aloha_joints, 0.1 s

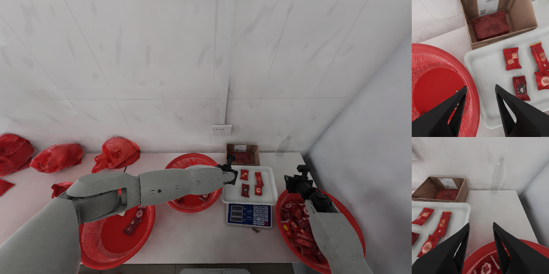R joints 17 -18 -6 102 -17 -31 2, 528 -367 182, 82 0 -57, 0 -100 0, 45. L joints 53 27 -93 -90 102 24 -52, 550 -47 158, 44 -16 -88, -35 -94 0, 55. Torso joints -113. Base. Camera 159 61 912, 66 0 -75, 0 -100 0
[0.927, 0.472, -1.625, -1.565, 1.787, 0.414, -0.900, 0.61, 0.292, -0.315, -0.107, 1.785, -0.305, -0.549, 0.041, 0.50, -0.113, 0.000, 0.000, 0.000]

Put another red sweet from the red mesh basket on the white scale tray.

[0.920, 0.541, -1.640, -1.617, 1.765, 0.427, -0.866, 0.62, 0.292, -0.315, -0.107, 1.785, -0.305, -0.549, 0.041, 0.51, -0.113, 0.000, 0.000, 0.000]
